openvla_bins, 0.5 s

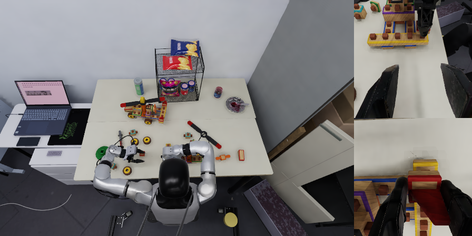R -47 268 1128, 0 54 84, -100 1 -1, 31. L -192 219 1076, 85 26 45, 1 85 -52, 45. Camera 1169, 2 -53 -85

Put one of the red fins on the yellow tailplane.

128 128 128 128 129 127 0 128 128 128 128 128 128 139
